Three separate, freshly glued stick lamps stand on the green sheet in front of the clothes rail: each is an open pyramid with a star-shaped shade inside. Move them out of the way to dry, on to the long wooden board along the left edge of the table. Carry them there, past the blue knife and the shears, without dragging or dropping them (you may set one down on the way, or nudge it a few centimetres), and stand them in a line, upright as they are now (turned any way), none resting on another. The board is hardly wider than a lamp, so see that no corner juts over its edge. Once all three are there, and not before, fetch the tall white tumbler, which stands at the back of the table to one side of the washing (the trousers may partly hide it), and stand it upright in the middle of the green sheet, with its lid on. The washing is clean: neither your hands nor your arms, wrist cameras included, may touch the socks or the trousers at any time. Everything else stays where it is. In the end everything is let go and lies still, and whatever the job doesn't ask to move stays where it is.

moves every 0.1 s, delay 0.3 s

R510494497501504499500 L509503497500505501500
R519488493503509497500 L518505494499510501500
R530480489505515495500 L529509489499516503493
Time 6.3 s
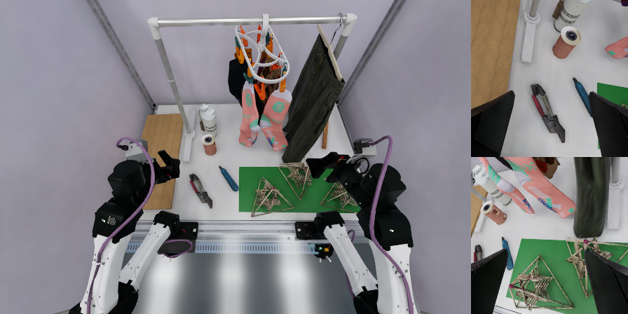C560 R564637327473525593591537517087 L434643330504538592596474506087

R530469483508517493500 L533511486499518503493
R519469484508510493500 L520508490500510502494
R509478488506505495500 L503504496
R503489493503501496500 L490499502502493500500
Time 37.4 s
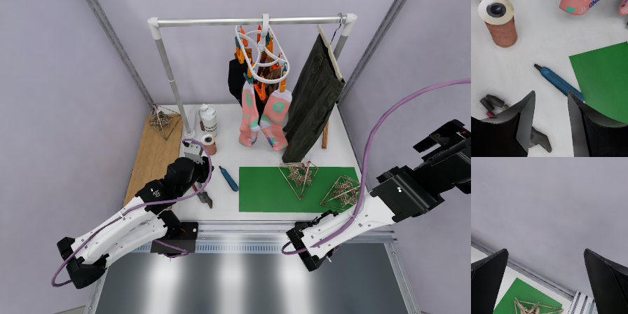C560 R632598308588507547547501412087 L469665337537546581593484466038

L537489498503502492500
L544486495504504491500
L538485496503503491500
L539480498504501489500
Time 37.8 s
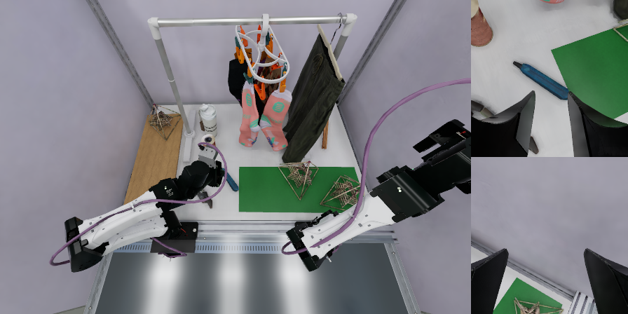C560 R632598308588507547547501412087 L480669333544549576590485458038

L542474499504500487500
L550474497504502487500
L542477497503501489500
L540478498503500489500
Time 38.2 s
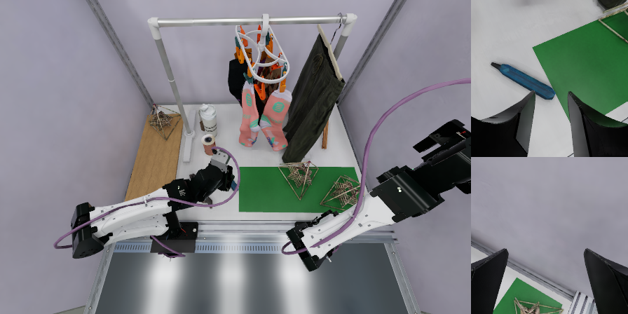C560 R632598308588507547547501412087 L490672330549550572586485452038

L542477497503499488500
L550477494503500488500
L541479496503500489500
L541479497502499489500
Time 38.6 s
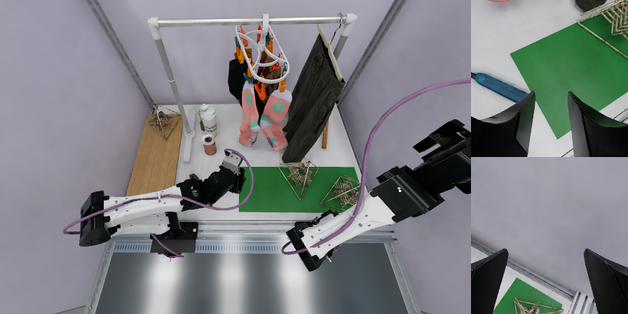C560 R632598308588507547547501412087 L501672327553549569583484447038

L542478497502498489500
L551477494502498488500
L542480494502499489500
L540482495501498490500
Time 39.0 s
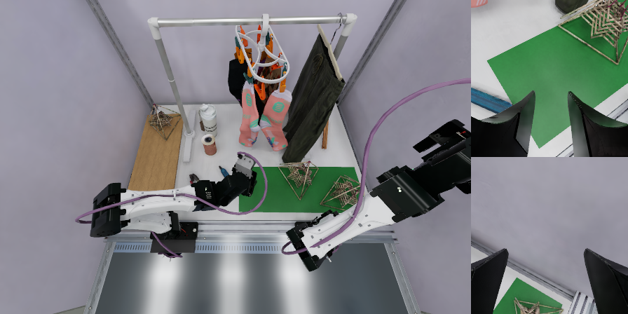C560 R632598308588507547547501412087 L511672325556548567581483444038

L541481496501497490500
L551479494501497489500
L541482494501498490500
L539486498501497490500
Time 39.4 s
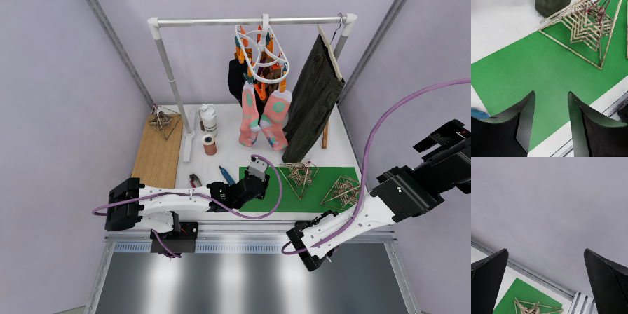C560 R632598308588507547547501412087 L524672322559546566580481443038

L540487502501496490500
L550486504501496490500
L540487501501497491500
L538490505500497491500
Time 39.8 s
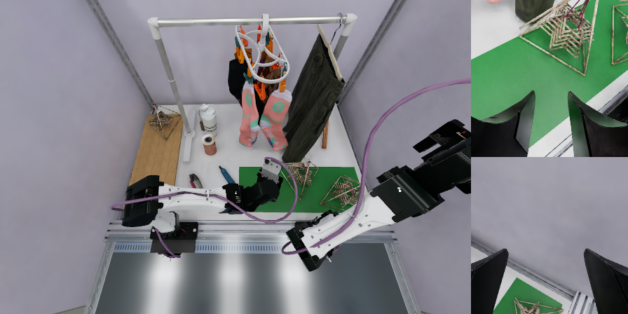C560 R632598308588507547547501412087 L534673320560546565579480442038

L535490510500497491500
L539490513501497491500
L535492512501497492500
L527493512500497493500
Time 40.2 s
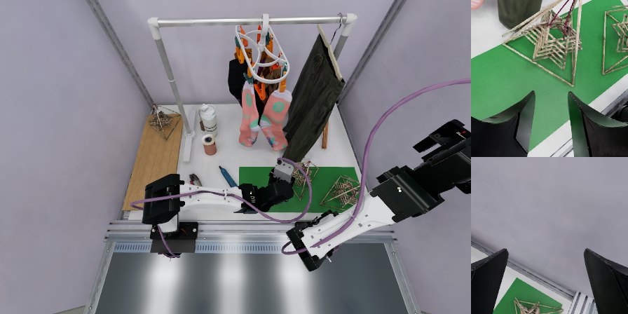C560 R632598308588507547547501412087 L547675321561545566579478442038

L522490514500497492500
L519487514500498492500
L517488513500498492500
L516488510500499493500
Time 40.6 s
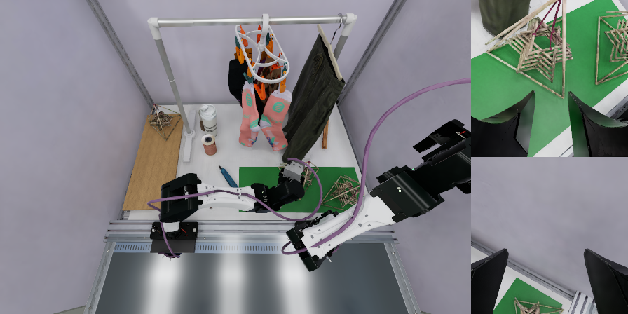C560 R632598308588507547547501412087 L555679322561544566579478442038

L516488508501499493500
L516488508501499493500
L516488508501499493500
L514487508501499493500
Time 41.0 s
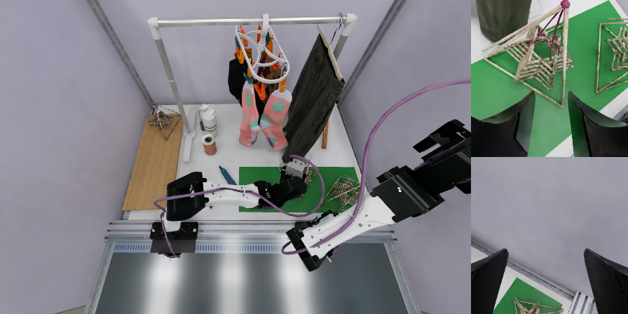C560 R632598308588507547547501412087 L558680326560544567579477444038

L512486507501499494500
L510484505501500494500
L510483504501500494500
L508484504501500494500
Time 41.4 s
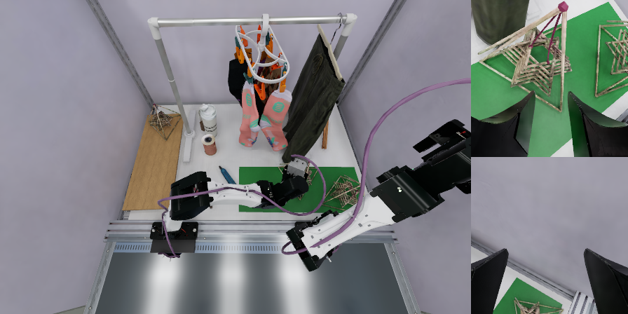C560 R632598308588507547547501412087 L560681327561543567579476444038

L508484504501499494500
L507486504501499495500
L505489502501499496500
L502495501
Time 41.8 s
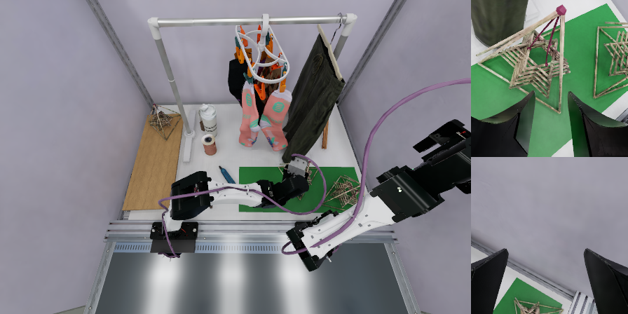C560 R632598308588507547547501412087 L561681327561543566579475444038

hold
L499502501
L498502501
L498502501
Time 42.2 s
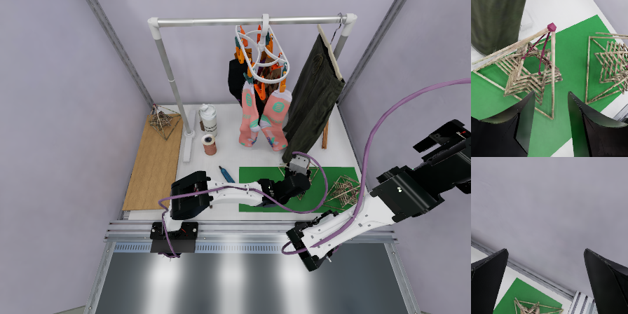C560 R632598308588507547547501412087 L563677328563539567577472444038

L498502500
L498502500
L498502500
L499502500
L499502500
L499502499
L499502500
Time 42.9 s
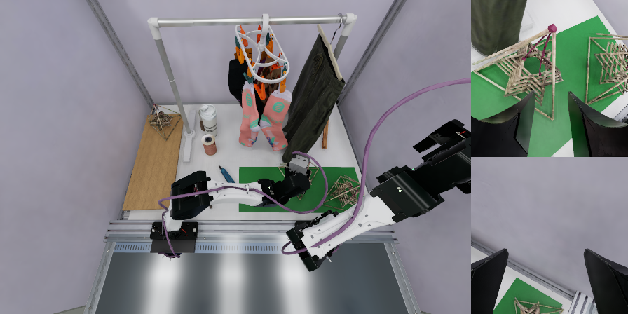C560 R632598308588507547547501412087 L563677328563539567578472444038

L499502499
L499503499
L499502499
L499502499
L499502499
L499502500
L508504506500500501496
L515506512
L521506516
L517502514
L513498511500501499490
L512496508500502499490
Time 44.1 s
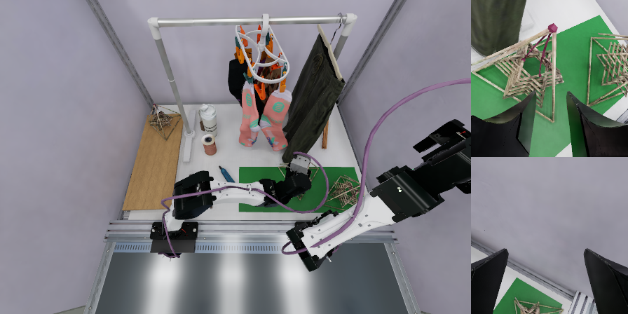C560 R632598308588507547547501412087 L565679329562539568578472445035

L514496507500503499492
L514498508
L511499507
L511498507
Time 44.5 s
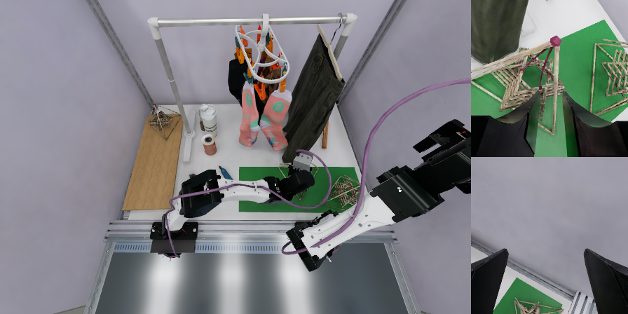C560 R632598308588507547547501412087 L568681333561539569579472446025

L511496506
L512496506
L509496504
L507495502
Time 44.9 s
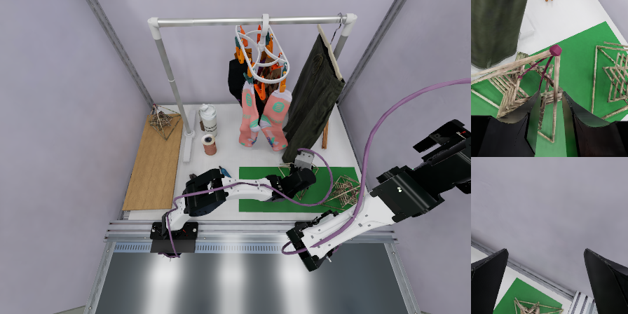C560 R632598308588507547547501412087 L570683335561540569579472446025

L505494501
L506493501
L505493501
L506492501
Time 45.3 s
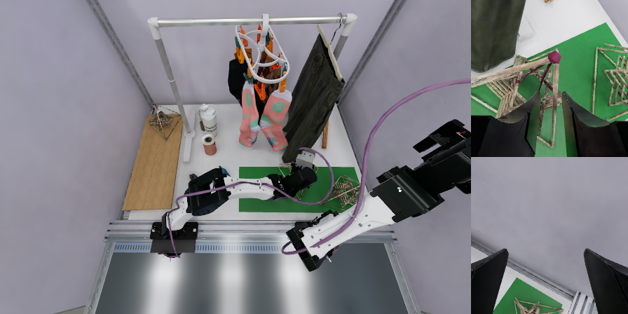C560 R632598308588507547547501412087 L571684336561540569579472446025

L504494501
L503496500
hold
L500502499
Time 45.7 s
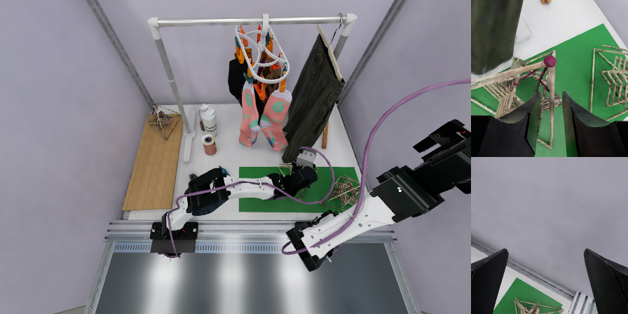C560 R632598308588507547547501412087 L572683337562539568579472445025

hold
hold
hold
hold
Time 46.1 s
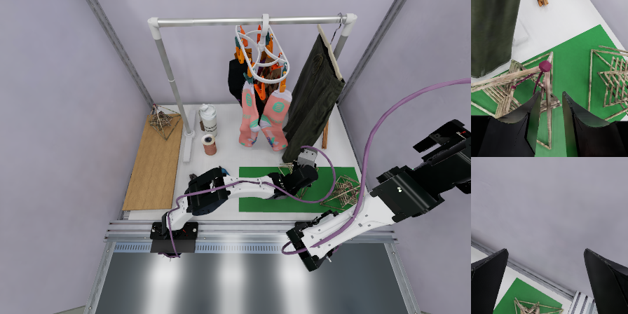C560 R632598308588507547547501412087 L573682337563539567578472444025

hold
hold
L500499500500500499475
L500499500500499500475
L500499500500500500485
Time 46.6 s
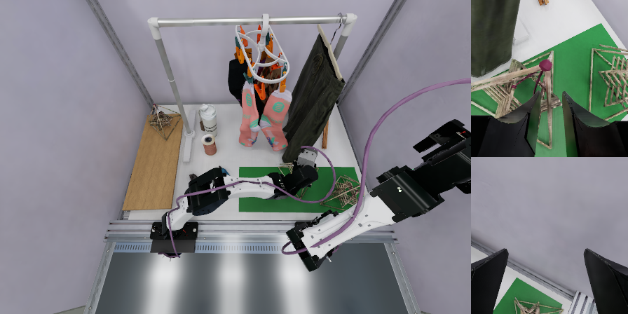C560 R632598308588507547547501412087 L573682337563540567578472444025

L500498500
L498485499
L497472497
L491457490
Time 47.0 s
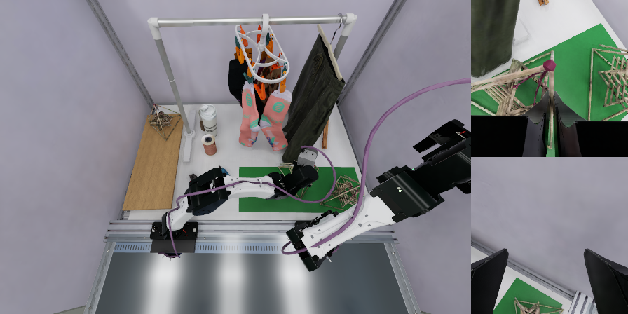C560 R632598308588507547547501412087 L573682337563540567578472444004

L486443482
L486446484500499497497
L490448488501499494497
L495457492501499493497
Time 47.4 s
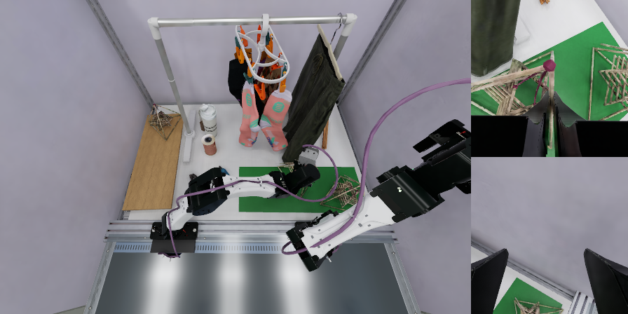C560 R632598308588507547547501412087 L572681336561543567579475444004

L496471496501498495497
L496478497501498496497
L497477497501498495497
L498476497501499495497
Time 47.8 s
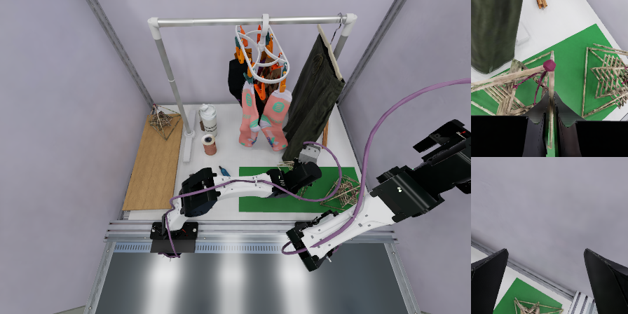C560 R632598308588507547547501412087 L570673334562542566578475443004

L499478497501499495497
L499485498500499497497
L500495500
L501504501
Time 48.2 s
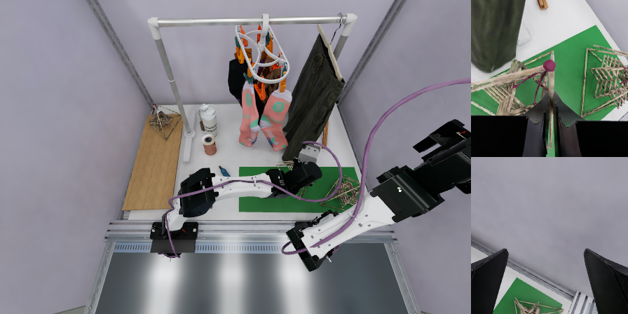C560 R632598308588507547547501412087 L569670333561541567579474444004

L500508500
L501508500
L501507501
L501507501
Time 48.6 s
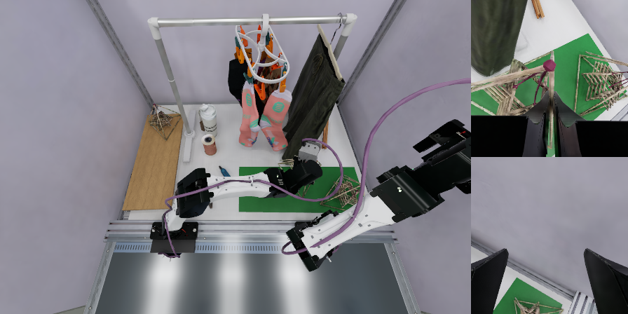C560 R632598308588507547547501412087 L569665333562539568578471445004

L501506501
L501507500
L501506501
L501506501
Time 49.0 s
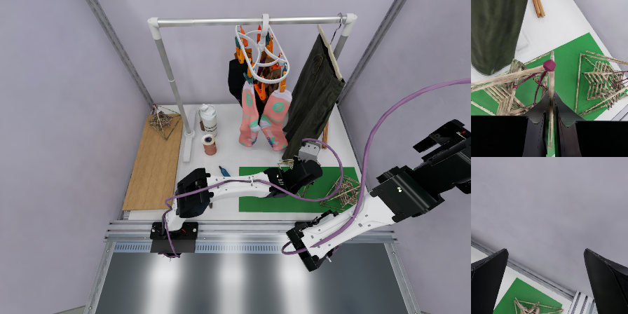C560 R632598308588507547547501412087 L569665333562539568578472445004

L501506500
L501506500
L501506500
L501504500
L501502500
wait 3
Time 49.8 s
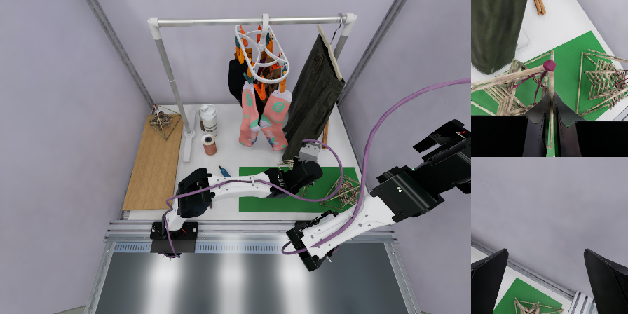C560 R632598308588507547547501412087 L569667333561540568579472445004

L489499494500501499497
L477499489500502499497
L463499484500503499497
L454489481501504498497
L456473479502504493497
L471466484502503491497
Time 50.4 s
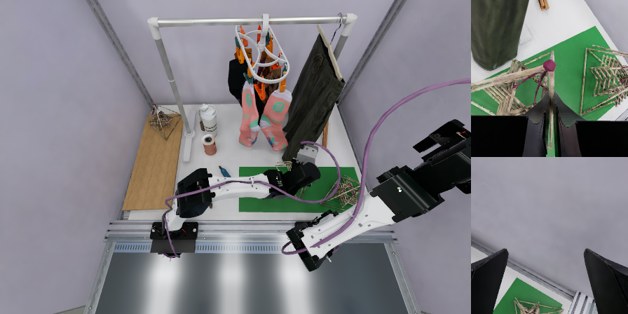C560 R632598308588507547547501412087 L568670333561541568579473445004

L471472486502504492497
L467482487502504494497
L455494485501505498497
L463492487502504498497
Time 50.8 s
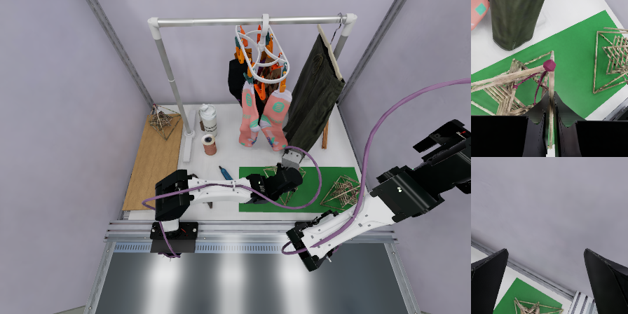C560 R632598308588507547547501412087 L553669328562543566578474444004

L465485489502504496497
L463486491502504496497
L454492490502504498497
L462493492502504498497
